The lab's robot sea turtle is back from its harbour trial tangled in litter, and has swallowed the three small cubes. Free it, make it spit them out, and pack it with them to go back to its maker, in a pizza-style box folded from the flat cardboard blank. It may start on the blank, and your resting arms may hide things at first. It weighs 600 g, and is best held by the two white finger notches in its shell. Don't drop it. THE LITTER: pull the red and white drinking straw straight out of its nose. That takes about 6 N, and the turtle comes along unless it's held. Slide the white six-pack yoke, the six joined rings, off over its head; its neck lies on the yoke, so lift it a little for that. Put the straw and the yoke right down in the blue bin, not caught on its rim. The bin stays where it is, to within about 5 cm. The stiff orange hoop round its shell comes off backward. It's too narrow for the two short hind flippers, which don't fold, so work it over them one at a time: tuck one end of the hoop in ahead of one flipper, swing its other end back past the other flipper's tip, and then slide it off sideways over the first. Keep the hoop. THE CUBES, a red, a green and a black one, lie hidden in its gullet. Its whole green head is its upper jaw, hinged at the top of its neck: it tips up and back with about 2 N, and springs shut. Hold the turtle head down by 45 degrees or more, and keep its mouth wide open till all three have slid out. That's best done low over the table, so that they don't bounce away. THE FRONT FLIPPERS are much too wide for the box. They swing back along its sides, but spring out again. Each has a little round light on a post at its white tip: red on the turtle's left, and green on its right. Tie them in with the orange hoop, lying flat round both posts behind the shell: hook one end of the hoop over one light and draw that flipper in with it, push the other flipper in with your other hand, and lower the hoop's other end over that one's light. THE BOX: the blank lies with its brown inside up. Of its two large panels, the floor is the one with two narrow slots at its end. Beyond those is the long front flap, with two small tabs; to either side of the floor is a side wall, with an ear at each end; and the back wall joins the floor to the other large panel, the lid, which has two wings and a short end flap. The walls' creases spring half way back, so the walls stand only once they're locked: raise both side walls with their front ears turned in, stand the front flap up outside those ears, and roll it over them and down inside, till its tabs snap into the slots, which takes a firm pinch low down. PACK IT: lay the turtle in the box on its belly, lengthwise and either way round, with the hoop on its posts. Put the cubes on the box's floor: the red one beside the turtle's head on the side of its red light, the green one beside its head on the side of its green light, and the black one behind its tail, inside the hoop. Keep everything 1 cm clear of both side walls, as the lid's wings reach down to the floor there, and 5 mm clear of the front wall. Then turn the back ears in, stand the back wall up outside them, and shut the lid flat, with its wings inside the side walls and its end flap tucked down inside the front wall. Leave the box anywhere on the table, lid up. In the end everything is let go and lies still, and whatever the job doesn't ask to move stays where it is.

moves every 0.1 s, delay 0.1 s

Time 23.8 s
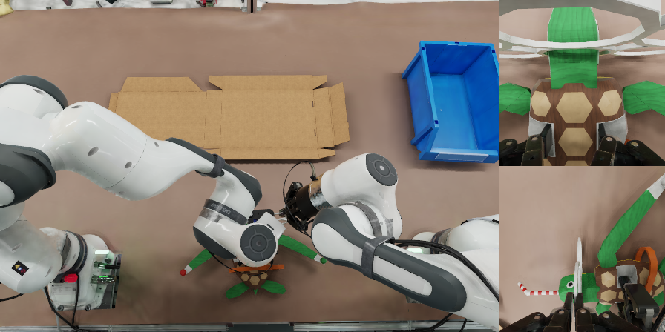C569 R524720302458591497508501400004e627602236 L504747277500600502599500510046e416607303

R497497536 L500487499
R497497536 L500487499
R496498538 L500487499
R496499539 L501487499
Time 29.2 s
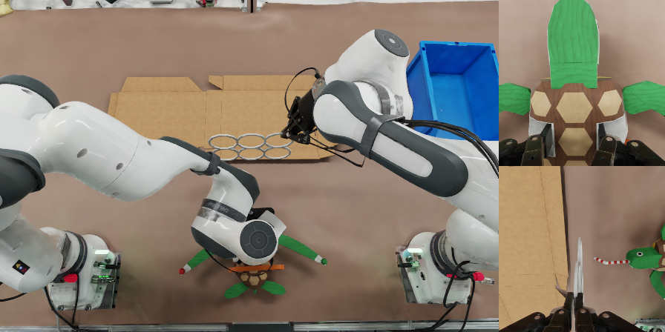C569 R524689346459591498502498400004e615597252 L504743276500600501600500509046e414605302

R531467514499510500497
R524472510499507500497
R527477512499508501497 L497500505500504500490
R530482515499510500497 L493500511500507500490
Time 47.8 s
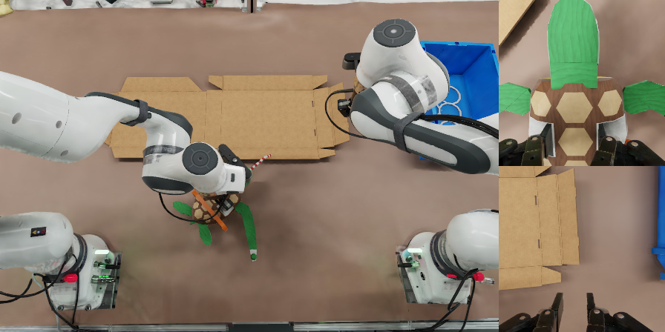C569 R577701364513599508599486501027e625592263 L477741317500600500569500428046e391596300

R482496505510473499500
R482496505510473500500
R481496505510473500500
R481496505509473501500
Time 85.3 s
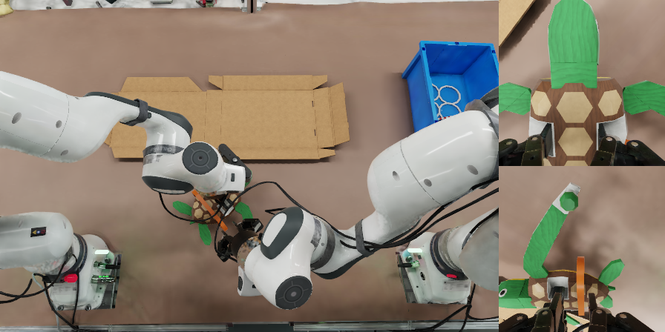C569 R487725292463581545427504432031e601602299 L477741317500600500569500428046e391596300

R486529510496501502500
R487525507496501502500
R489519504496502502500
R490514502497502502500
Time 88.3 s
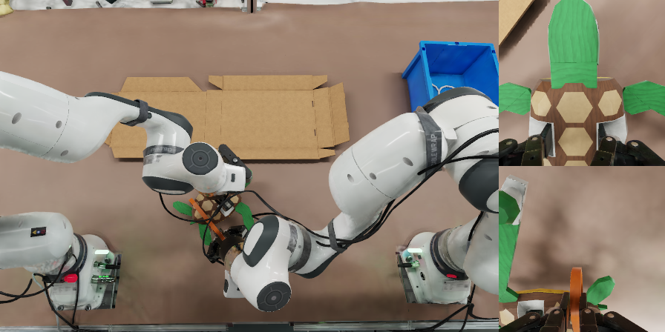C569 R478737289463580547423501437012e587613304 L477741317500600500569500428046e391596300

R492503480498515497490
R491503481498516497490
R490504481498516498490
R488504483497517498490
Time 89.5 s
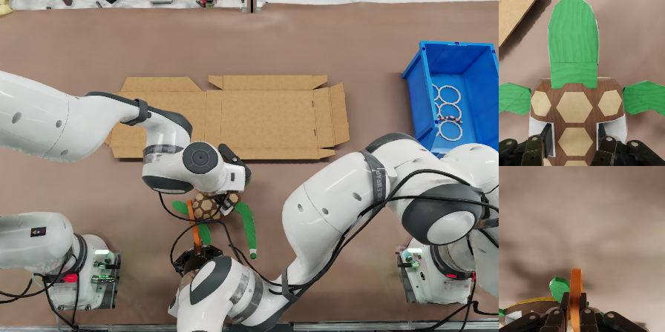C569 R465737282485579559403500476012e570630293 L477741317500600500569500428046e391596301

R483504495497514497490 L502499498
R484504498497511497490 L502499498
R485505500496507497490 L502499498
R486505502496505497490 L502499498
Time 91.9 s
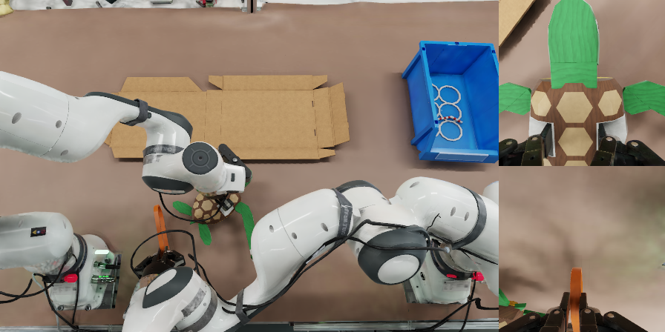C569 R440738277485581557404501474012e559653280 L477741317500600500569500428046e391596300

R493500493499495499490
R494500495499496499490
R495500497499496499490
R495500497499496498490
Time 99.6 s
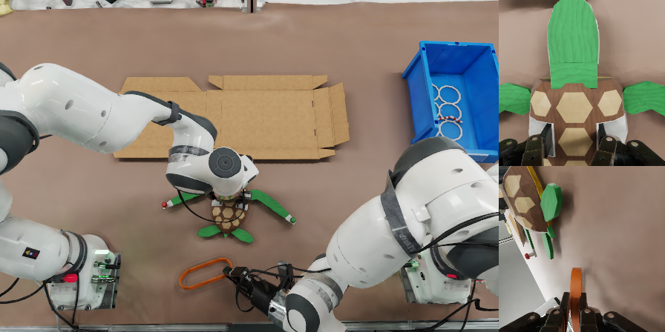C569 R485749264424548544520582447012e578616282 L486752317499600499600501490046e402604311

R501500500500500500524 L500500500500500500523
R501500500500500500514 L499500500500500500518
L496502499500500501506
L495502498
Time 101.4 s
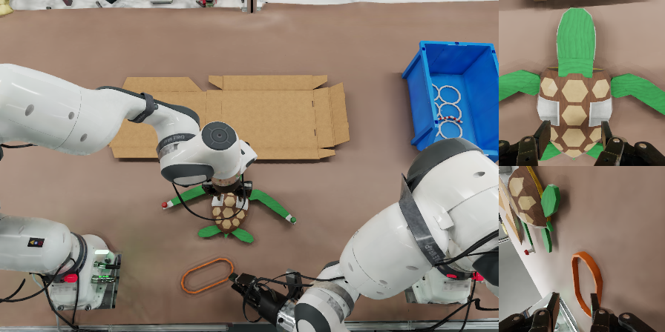C569 R490743257425551543522580443035e584611280 L486737317504599486600496498057e395597303

R501476506491506486500 L459498510485490499491
R495487505488507482500 L459499508481488498481
R488492502486508481500 L457498511480487497490
R484494498485507481500 L459498511479487496481
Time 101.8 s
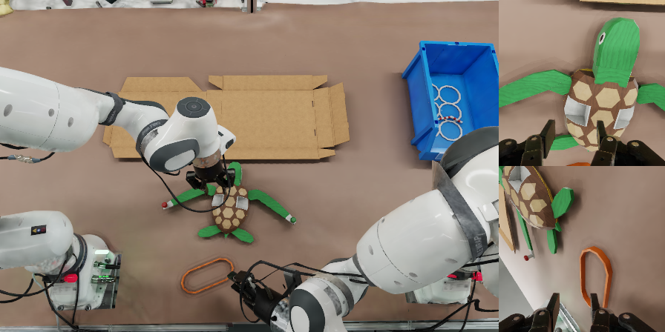C569 R489736258435564541528571435035e591605281 L475736321509595471599494511042e390595299

R483497495484507481500 L460497510479487496490
R483499493483507481500 L462497508479486496481
R482502491482507481500 L465496506478486495490
R481504490481506480500 L467496505477486493481
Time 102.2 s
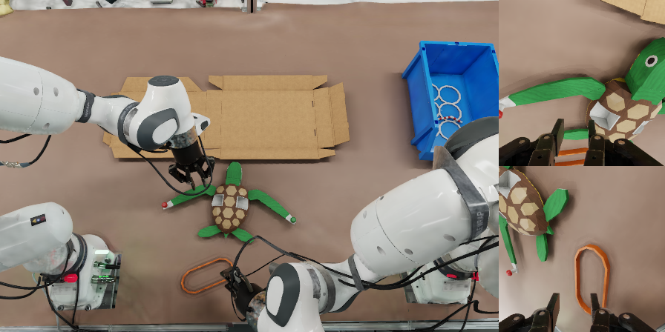C569 R485734258451580536533555423035e591605285 L462736325517587454596496527023e384595301

R480505489481506480500 L470496505475485492490
R484505490485504486500 L483496501481489492491
R485504491487504487500 L488495501482490491490
R489504491488504487500 L493492500483491491491
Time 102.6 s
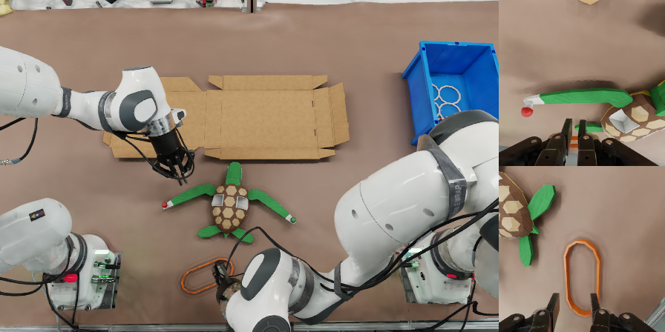C569 R480735257467591526536537414035e587609290 L451737328525577442592500540008e378597307

R490502491488504487500 L492491502483491491491
R491500492490503490500 L496491502487493492500
R490499492489503488500e484524526 L501492502491495493500
R491500492488503487500e483529529 L506492499494497494500
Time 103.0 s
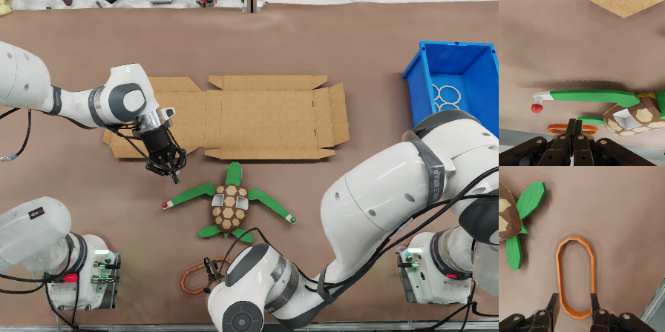C569 R478736256477595519535527410035e583613294 L446737329533569435588503547000e372600313

R489499491486504486500 L507492498496499494500
R490499491488503490500 L507492498497499495500
R490500491488502490500 L506492498498499495500
R493499490488502489500e485532524 L506492498498499495500
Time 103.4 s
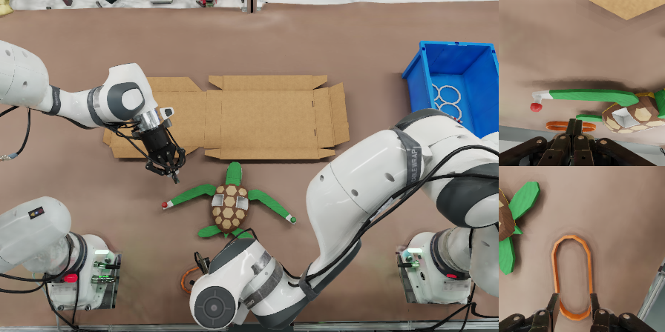C569 R475736256487598513533516407035e579620300 L446737329534567434588503548000e371600314

R493496489488503488500e484535525 L506492498498499495500
R492495489487503488500 L506492498498500495500
R492496491488502491500 L506492498498500495500
R495497492490500494500 L504493499498500496500
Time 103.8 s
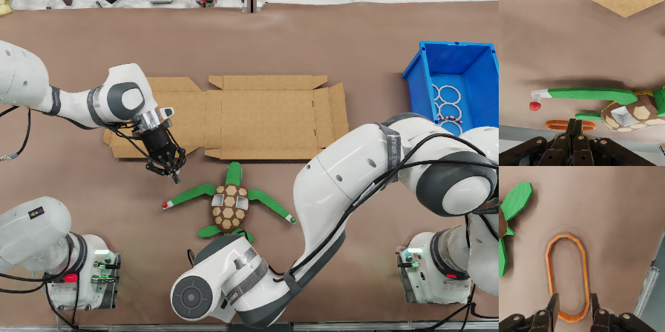C569 R473736255497600506531507405035e575627304 L447736328535566434588502548000e371600314

R499496492493500496500 L504494499498499497500
R502494492494499496500 L504494499498499497500
R504492492495499497500 L504494499498499497500
R503491493495499497500 L503494499498500497500
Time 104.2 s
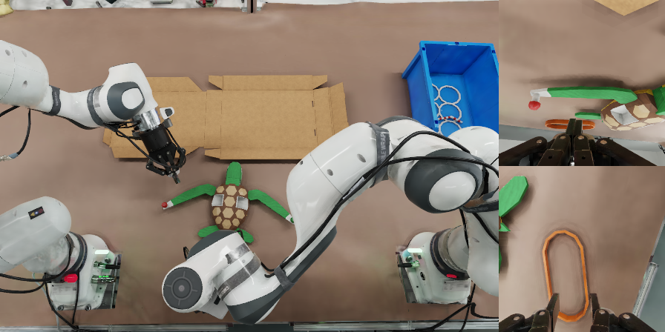C569 R472738255498600504530505405035e574630305 L447736329535566434588502548000e371600314

R503492493495499497500 L503494499498500497500
R504492494495499497500 L503495499499500497500
R504492494495499497500 L503495500499499497500
R504492494495499497500 L503495499499499497500
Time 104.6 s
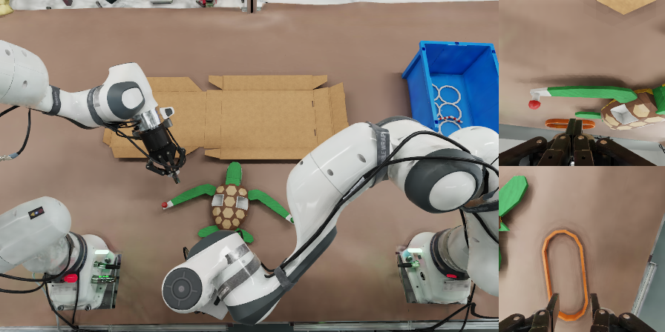C569 R472737255498600504530505405035e574630305 L447736328535566434588502548000e371600314

R504492494495499497500 L503495499499499497500
R504492494495499497500 L503495499499500497500
R502494496496499497500 L503495499499500497500
R501496497497499498500 L503495499
L503495499
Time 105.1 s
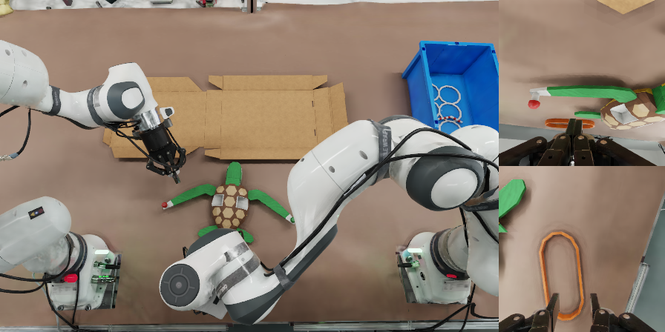C569 R473735254500600501531501405035e574630306 L447736328535566434588501548000e371600314

R500502498 L503495499
R501502498 L503495499
R500502498 L502496500
L501497500
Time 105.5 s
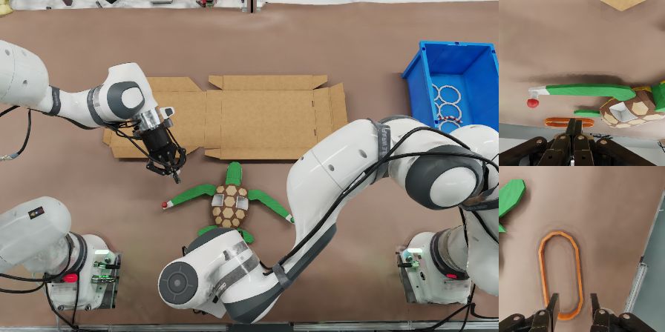C569 R473735254501600500532500405035e574630306 L448735328536565433588500548000e371600314

hold
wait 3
R501510499 L501509500
R502520500500498500500 L500519500
R503530500500496500500 L500529500
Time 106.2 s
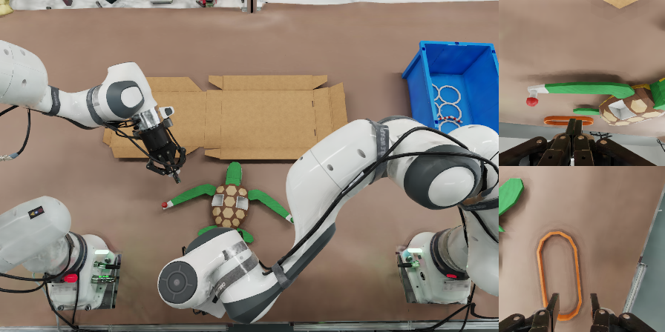C569 R473736253501600499532499405035e574631307 L448735328537564433588500548000e370601315

R503536501501495501500e492525513 L500538499
R500538501501495503500e492528514 L500543497
R499538500501495503500 L500544496
R499533499501497503500 L500544497
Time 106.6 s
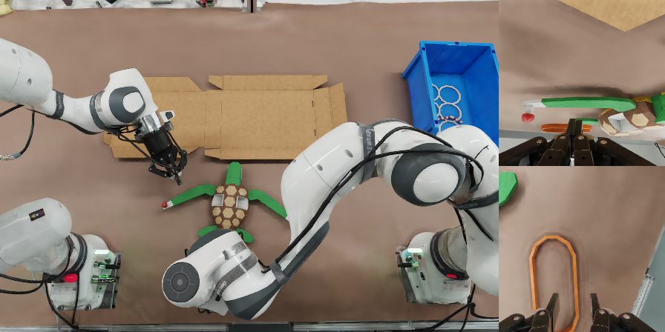C569 R475747253504600499537498407035e571637309 L448744328539564433587499550000e368606322

R497527500501498504500 L500543499
R495520500501499504500e497520511 L501532500
R494517502502500505500e497520511 L501523501
R494516502502501504500 L500515501
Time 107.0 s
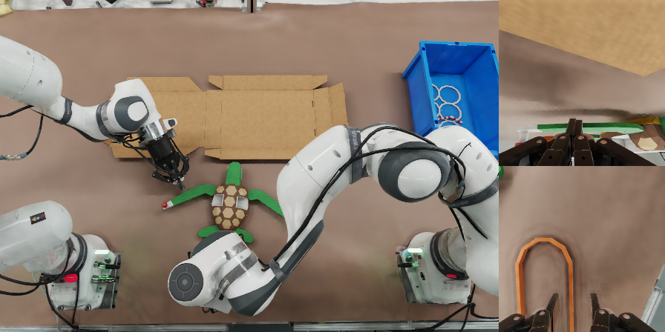C569 R475754253503600499540498408035e570643311 L448752328540562433587498550000e366612329

R496516501501502503500 L498511502502501503500
R496512501502502503500 L496510501502502503500
R496507501503502503500 L496510501502502504500
R496503501503502503500 L496510500502502504500
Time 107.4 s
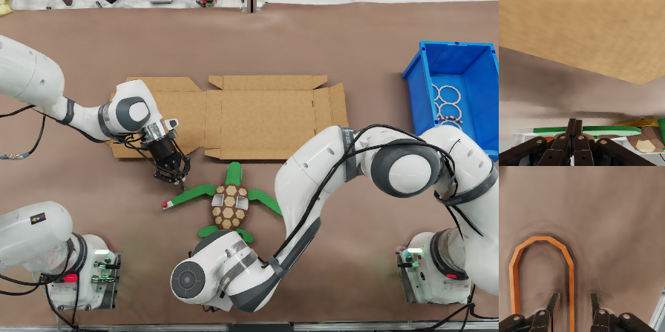C569 R475758253503600497539496408035e569647313 L449752328541562433586498550000e366613330

R496501501503501503500e500504503 L496510500502502504500
R496501501503501503500e500504503 L496510500502502504500
R497502501503501503500 L496510500502502504500
R497503501503502503465 L495510500502502504500
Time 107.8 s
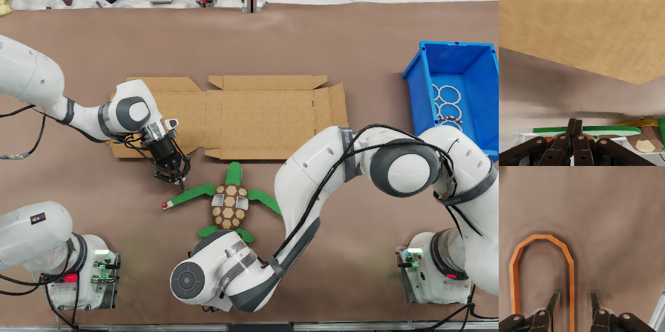C569 R475757253503600498540497408035e569647313 L449752328540562433587498550000e366613330

R498503502503502503465 L497509500502501503500
R498503502503502503466 L499506500
R498502502503502503481 L499505500
R498502501503502503500 L499504500
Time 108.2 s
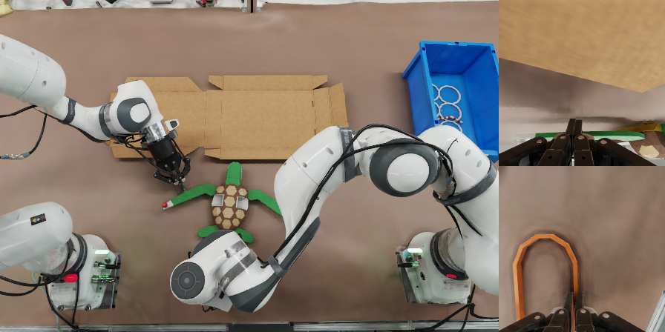C569 R475757253503600498540497408004e569648313 L448753328539563433587498549000e367613331

R498503502503502503500 L499504499
R498503501503501503500 L499504499
R498503501503501503497 L499504499
R499503501503501503497 L499504499
R499503501503501503497 L499504499
R499503501503501503497 L499504499
R499490501503501503497 L499503499
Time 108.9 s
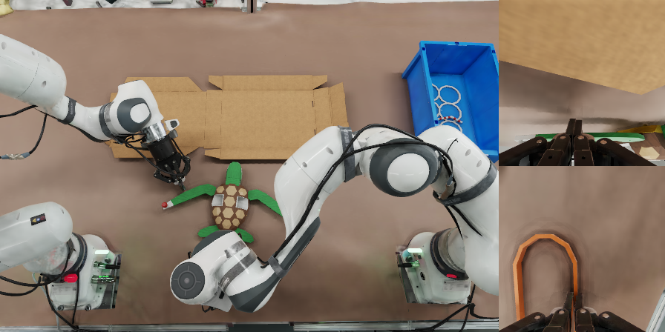C569 R475757253503600498539497408004e569648313 L448754328538564433587499549000e367613331

R499477501503502503497 L499502499
R501466502502501502497 L499502499
R503458505502501502497e512484511
R514461514503501503497e520479520
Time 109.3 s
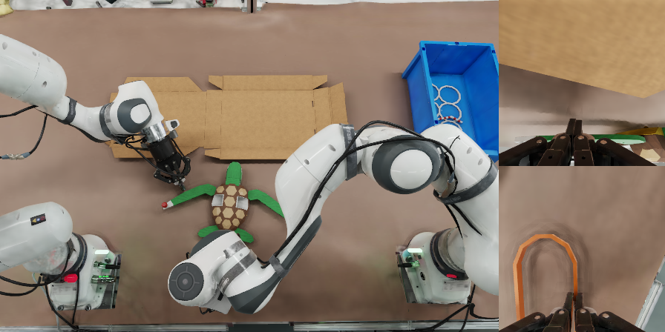C569 R474752252502600497539496408004e570647315 L448754328538564433587499549000e367614331

R524465520503501504497
R535479527503502505497
R544489532504502506497
R548496533504502507497
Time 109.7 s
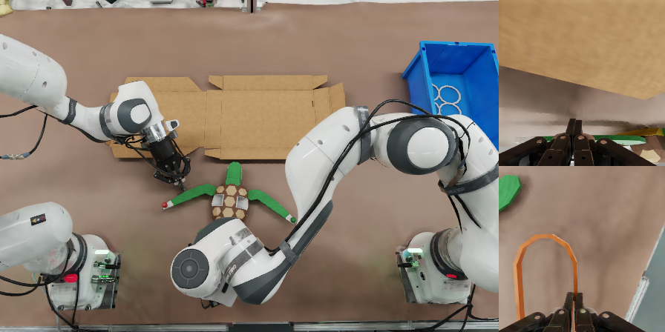C569 R479741257500600495537495407004e578642323 L448754328538564433587499549000e367614331

R550498531503501507497e548477538
R551499530503501507497e550479537
R551498528502502507497
R549499526501502507497
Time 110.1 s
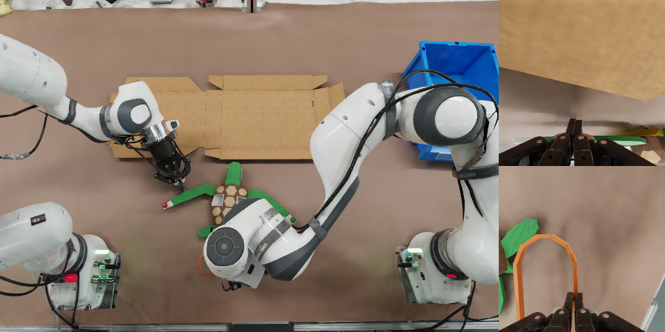C569 R489740266496600495537497407004e588638333 L448755328538564433587499549000e367614331

R549500526501502507497
R549500526502502507497
R550500527503502507497e556480519
R551501527503502506497e557482516
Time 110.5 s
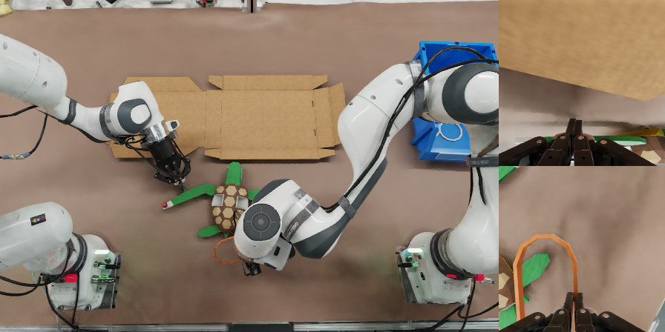C569 R502738276489599492535496406004e605636344 L448755328538564433587499549000e367614331

R551501526502502506497
R538502516502501505497
R535503514502501504497
R532503511502501504497
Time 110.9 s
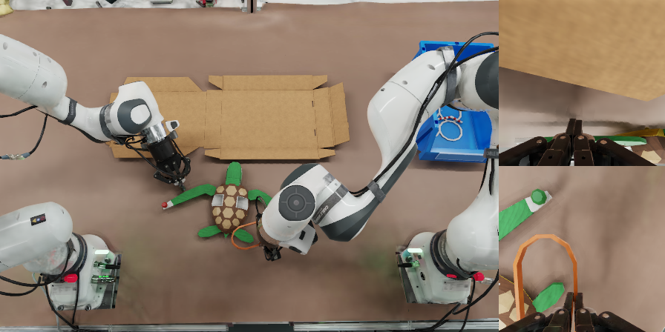C569 R512737283485599492533497406004e619635349 L448755328538564433587499549000e367614331

R530503510502500504497e534491502
R525503507502500503497e527494502
R523503506501500503497
R520503503
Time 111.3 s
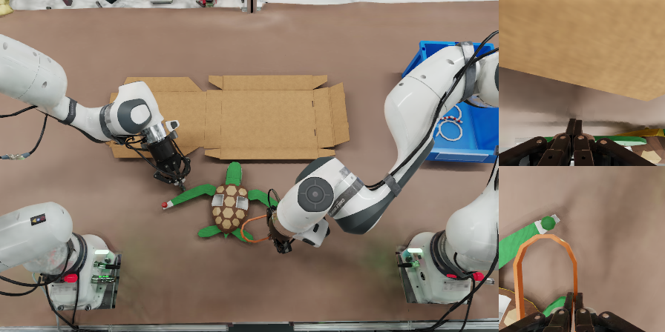C569 R519737288483598493532499405004e628634351 L448755328538564433587499549000e367614331

R518504501
R517504500
R516504499500499503497
R515503498500498503497e518504503
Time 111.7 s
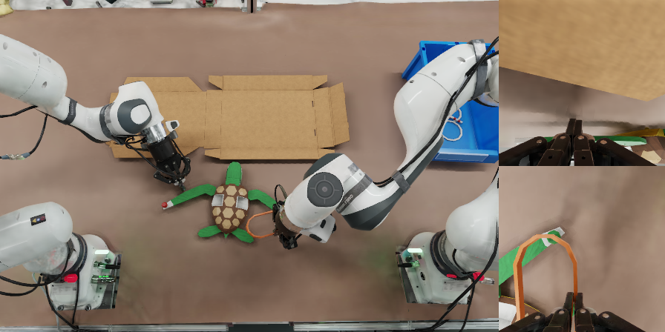C569 R522737290482598493531499405004e633634351 L448755328538564433587499549000e367614331

R515504498500498503497e519506504
R516503497499498503497
R513504496
R511504494
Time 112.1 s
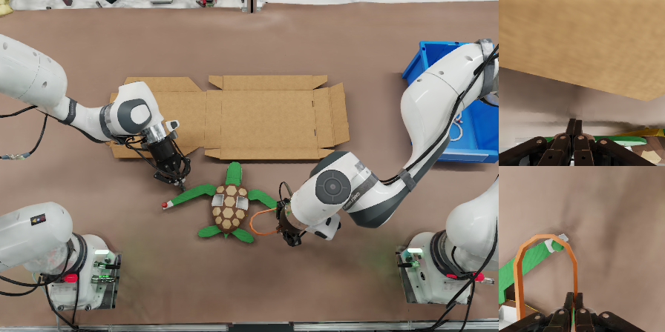C569 R524736292480598494530500405004e637635352 L448755328538564433587499549000e367614331

R509504493
R507504492
R507504492
R507504492
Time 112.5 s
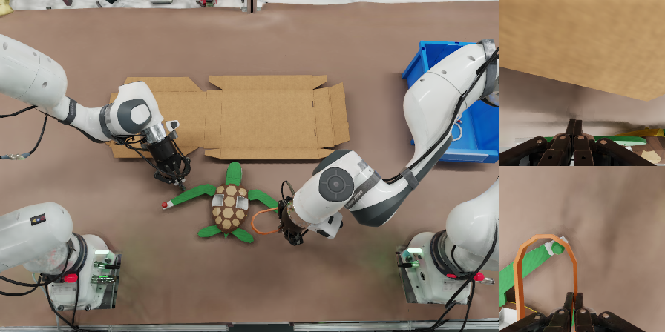C569 R525736292479598493530499405004e639635352 L448755328538564433587499549000e367614331

R507504492
R507505493
R507505493
R506504494
R505504495
R505503496
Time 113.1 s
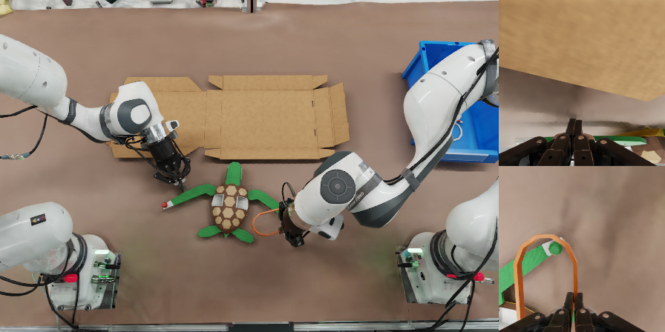C569 R525737292479598493531500405004e639635352 L448755328538564433587499549000e367614331

R504503496
R504503496
R504503496
R504503496
R504503496
R504503496
R503503497
R502503499
R501502500
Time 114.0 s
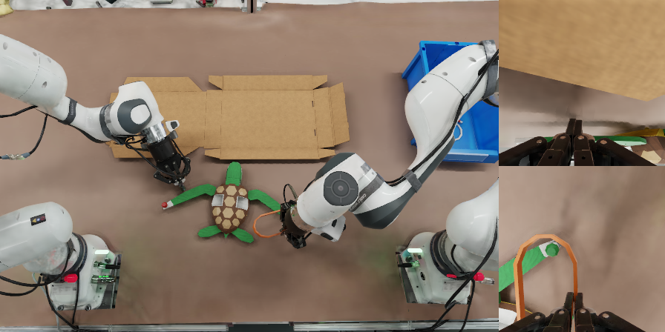C569 R526737291479597493533500405004e639635352 L448755328538564433587499549000e367614331

R500502501
R499502501
R499502500
R499502500
R499502500
R499502500
R499502500
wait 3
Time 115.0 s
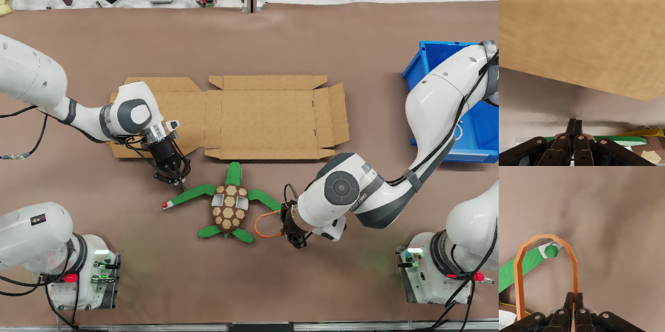C569 R527737291478597492532500405004e639636352 L448755328538564433587499549000e367614331

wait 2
R499505500501501498497
R499511500501501497497
R499515501501501497497
R498516502502501498497
R497516502
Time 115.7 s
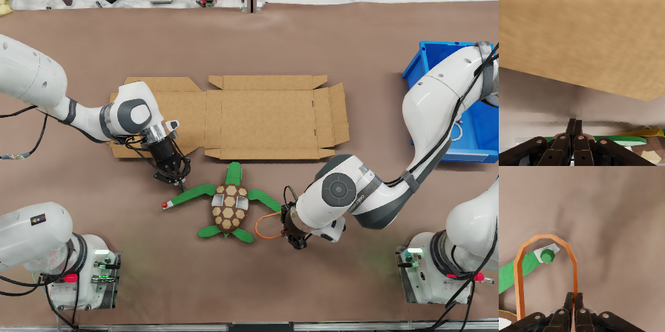C569 R527741290481598492533499406004e638636353 L448755328538564433587499549000e367614331

R496515502
R496514502
R496514502e491508503
R496509502500503500497e493507503 L499499495
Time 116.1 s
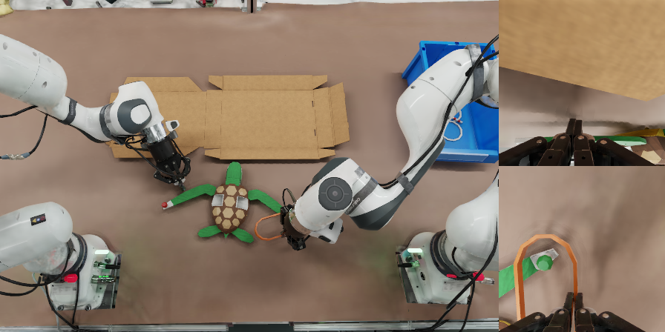C569 R527746291481598493534500406004e635638353 L448755328538564433587499549000e367614331

R496505500500503500497 L499500490
R496501500499503500497 L499499485
R496500500 L499499483
R491499497 L501498483
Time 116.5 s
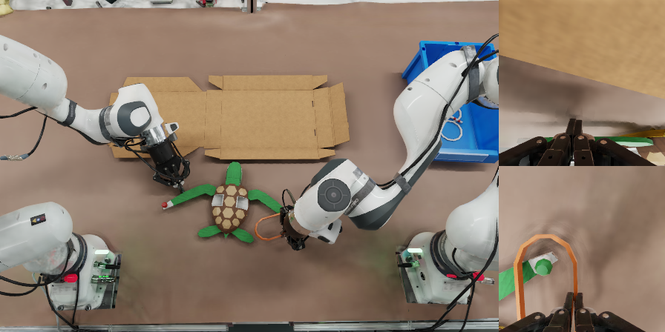C569 R527747291481598493534500406004e634638353 L447755326537565433588500548000e367613331

R486498494 L502497482
R482497491 L503496482
R480497489 L505496482
R480498488500503499497 L506495482
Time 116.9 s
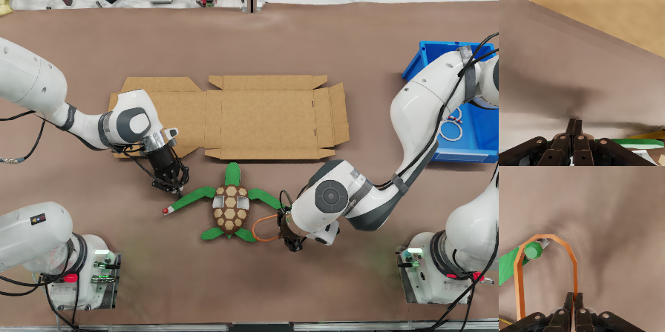C569 R524746289480598493534500406004e631639353 L446756320535566433588501547000e368612329

R481498488500504498497 L508495482
R482499488500505498497 L509494482
R483499489500505498497 L509494482
R483500489500506498497 L510494482
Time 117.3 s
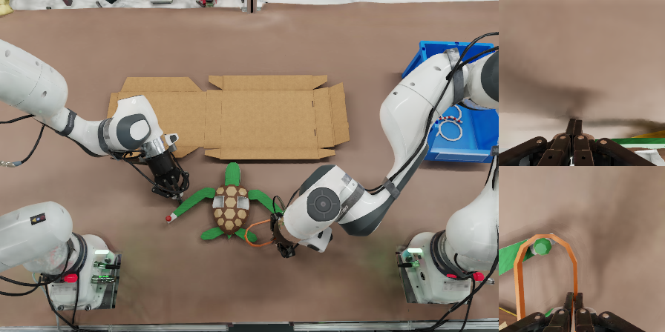C569 R520746285479598493533501406004e626639352 L447756316535566433588501548000e368611329

R483500489500506498497 L511495483
R483499489500506498497 L512495483
R483499489500506498497 L513495484
R482499491500507498497 L514495484
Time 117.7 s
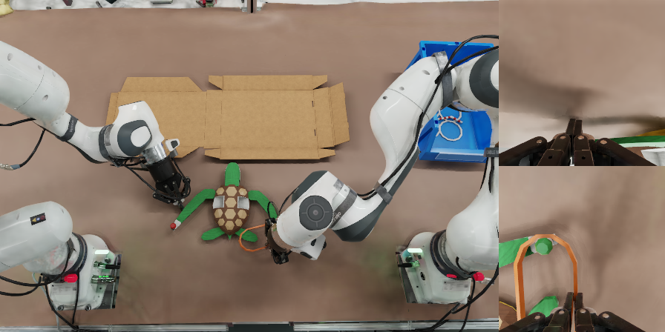C569 R515746281479598494530500405004e620639351 L449756311535566433588501548000e369611328

R481499493500508498497 L516494485
R480499493500509498497 L518494485
R479499493500509498497 L519495486
R479499493500509498497 L521495487
